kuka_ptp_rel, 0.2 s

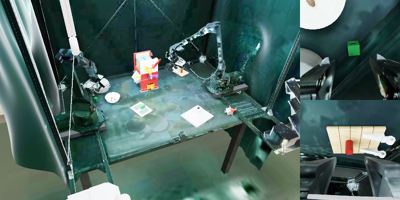R joints -47 15 25 -29 66 -49, 301 -317 64, 15 -47 -87, 95 30 0, 44. L joints 66 -12 51 1 50 115, 212 375 66, 1 0 -100, -63 77 -1, 54. Camera -1021 484 936, 73 -30 -62, -38 -93 0

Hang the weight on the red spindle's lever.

R: PTP_REL {A1 -0.04, A2 0.04, A3 -0.07, A4 0.01, A5 -0.02, A6 -0.01}
R: GRIP(44.9)
L: PTP_REL {A1 0.19, A2 0.13, A3 -0.09, A4 0.01, A5 -0.06, A6 0.22}
L: GRIP(55.2)
